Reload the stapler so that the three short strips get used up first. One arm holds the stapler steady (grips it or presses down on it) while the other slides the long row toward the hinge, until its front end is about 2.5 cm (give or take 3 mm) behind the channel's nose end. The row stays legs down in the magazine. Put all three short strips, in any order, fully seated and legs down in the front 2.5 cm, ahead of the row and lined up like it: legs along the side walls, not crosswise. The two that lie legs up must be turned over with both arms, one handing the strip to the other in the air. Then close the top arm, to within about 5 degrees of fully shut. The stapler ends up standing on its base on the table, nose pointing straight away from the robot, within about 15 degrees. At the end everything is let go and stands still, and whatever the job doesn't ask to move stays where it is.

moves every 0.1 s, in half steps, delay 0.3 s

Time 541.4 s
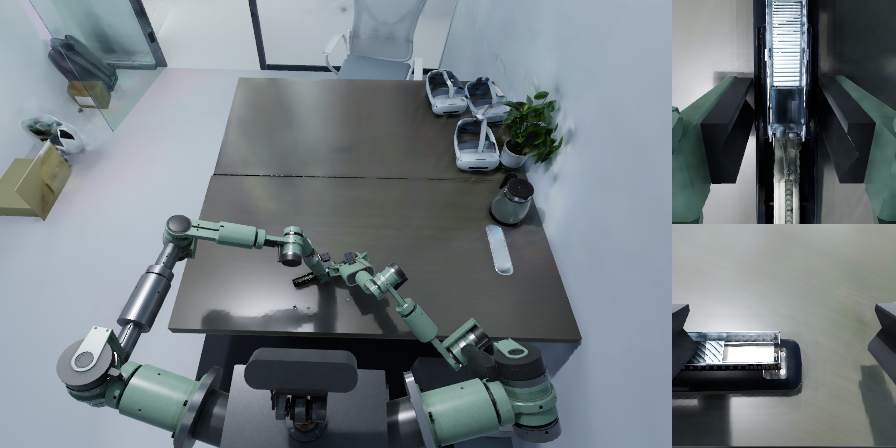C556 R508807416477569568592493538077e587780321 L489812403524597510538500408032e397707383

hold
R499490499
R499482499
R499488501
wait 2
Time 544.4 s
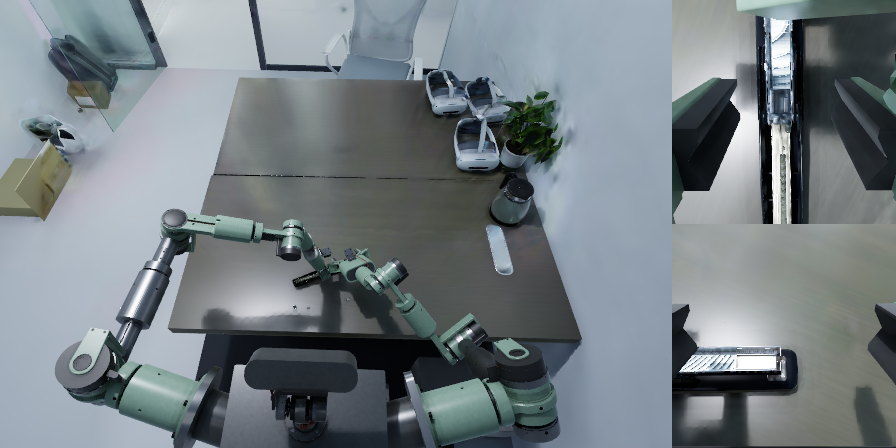C556 R508799415478570568592492538077e585778325 L490802402524597510537500407047e396701384

R500498500 L500494500
L500496500
R500498500 L499496501
L500494500
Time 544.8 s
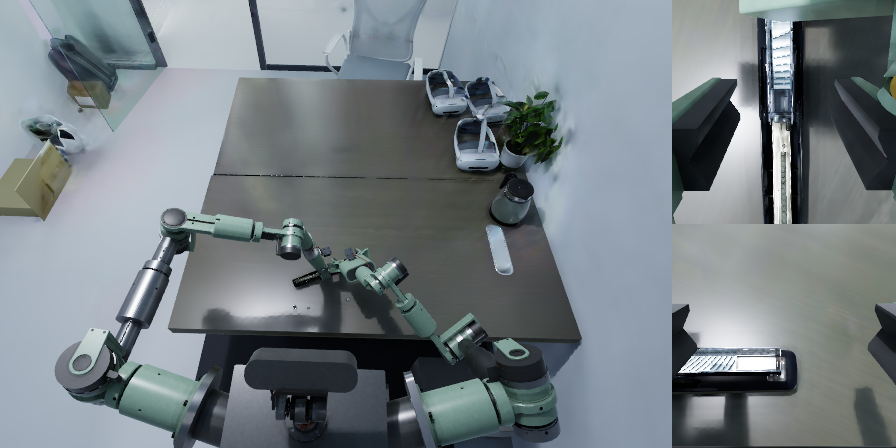C556 R508798415478570568592492538077e585778325 L490801402524597510537500407047e396701384

R500498500 L500494500
R500498500 L500494500
hold
hold
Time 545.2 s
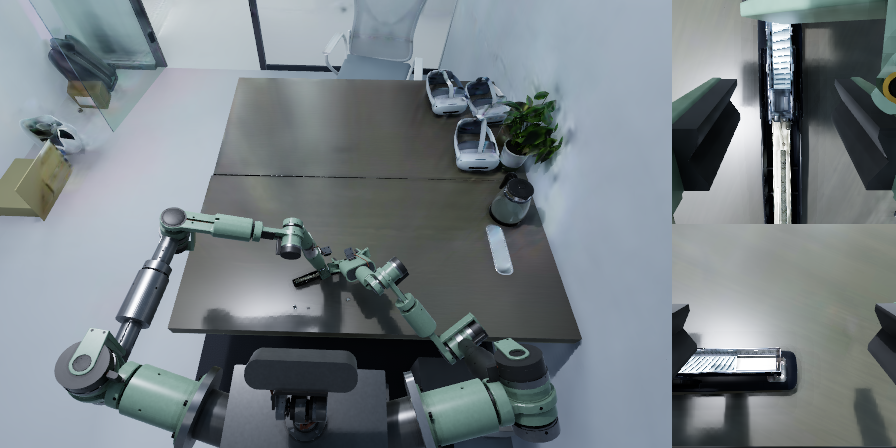C556 R508798415478570568592492538077e584778325 L490800402524597510537500407047e396700385

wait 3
L487504467499508507500e506496500
L458512398494528521500e514486499
L428514360491542533500e520480499
L435508391494534527500e515484498
